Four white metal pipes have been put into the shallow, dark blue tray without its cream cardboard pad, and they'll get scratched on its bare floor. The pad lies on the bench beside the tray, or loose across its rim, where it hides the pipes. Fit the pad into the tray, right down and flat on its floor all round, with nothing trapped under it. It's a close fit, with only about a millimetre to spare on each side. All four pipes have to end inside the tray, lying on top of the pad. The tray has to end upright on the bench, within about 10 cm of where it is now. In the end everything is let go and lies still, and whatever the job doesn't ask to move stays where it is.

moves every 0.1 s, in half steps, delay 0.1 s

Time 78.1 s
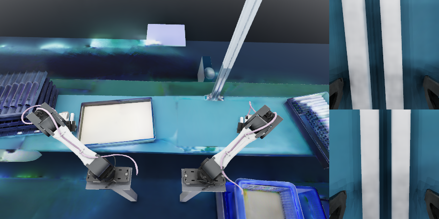C559 R636782373508593537598501478085 L348784378501594534600496509088

R503514499 L486500510505498504500
R501514496496504501480 L488500509503498503479
R499512496496502501480 L488500509503498503479
R503504499498502499489 L491500507501498503488
R505498504 L494498504
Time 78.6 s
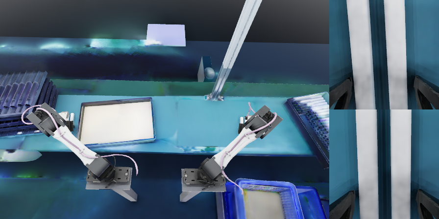C559 R636784373508593536597500477066 L347784379499594535600498509068

R505496504 L497498503
R505496504 L497498503
R503496503500500500460 L497498503502498501460
R501498503500500500460 L497500503502500501460
R499500502500500500473 L500500500500500500473
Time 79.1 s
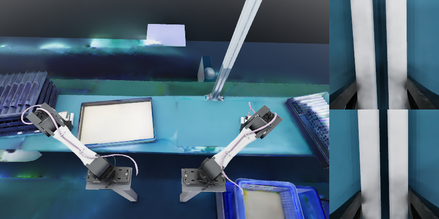C559 R637783373509593536597500477041 L346784380498593536599498510042

R498502499500498500486 L503500499500500500487
R497458501500498500487 L503458499500500500487
R497414501500498500487 L503416499500500500487
R497372501 L503374499
R502338505 L497334503
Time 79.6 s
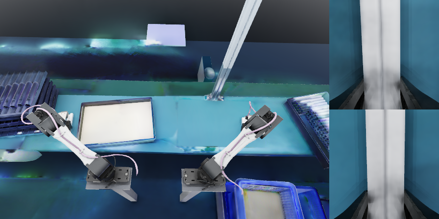C559 R636781372507594535597501476035 L347783379500594534599496510035

R507368509 L485354512504500506490
R499420502 L488398509504500506490
R489472494 L497448501
R486492493 L503472497
R491490495 L500472500
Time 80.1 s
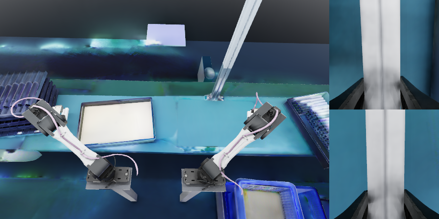C559 R638763374510593536597499476035 L346767380499594535599497510035

R494488498 L497470503
R496488499 L494470504
R497486501 L494470506
R501486503 L492474505
R504484506 L494484504
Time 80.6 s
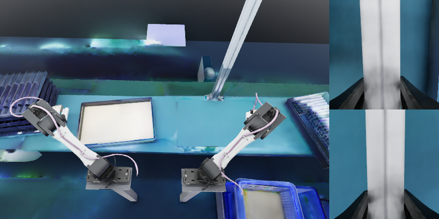C559 R636764372508593535597501476035 L346764380499594535599498510035

R506486506
R504490506 L503506499
R501498503 L503508499
L503508499
L503506499
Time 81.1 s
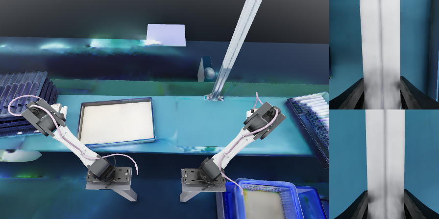C559 R637762373509593536597500477035 L345762380498593536599498510035

L503506497
L503506497
L503506499
L500504500
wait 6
R471500504 L528502504
R440500506500498500490 L557502506
R417498510 L580498508
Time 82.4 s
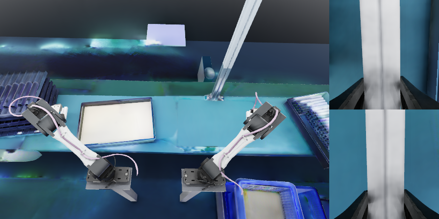C559 R633763373508593535598500478035 L350765378500594534599496511035

R417492517501498498490 L582480519
R427488518503500497490 L567462533509500510490
R434488512504502495490 L556460533510498512490
R435490510502504494490 L556466529509498512490
R432494511502504494490 L561474524507496509490
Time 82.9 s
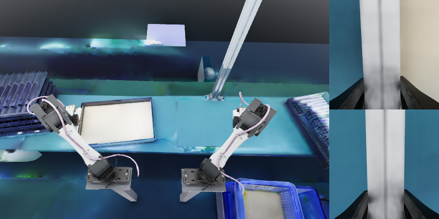C559 R613762375504593536599502484035 L369765380502595533600495508035

R431494513502504494490 L566476522507496509490
R431494513502504494490 L563486521507496509490
R432494511502506494490 L559496524507496509490
R434494512502506494490 L553504524508496507490
R434494512501506496490 L533526521508494507490
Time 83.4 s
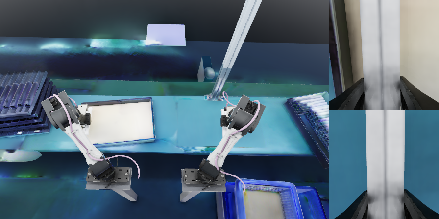C559 R596762377503593536599502488035 L385766381502595532600495507035

R432496511501506496490 L510544519508494507490
R432496511501506496490 L496562518508494507490
R430498511502506494490 L494566506504494506490
R432496511502508494490 L496556501502496505490
R434496512502508494490 L492536505504498506490
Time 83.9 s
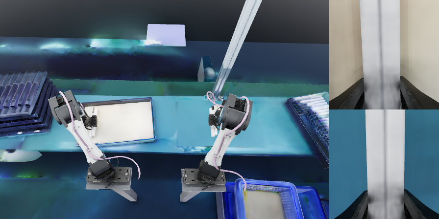C559 R576762379501593536600501493035 L390777383500594533600497509035

R434496512501508496490 L491522507504498506490
R434496512501508496490 L492516504
R433498510501510496490 L496512501
R431498509502510494490 L496512499499500502514
R431498509502510494490 L496512499499500502511
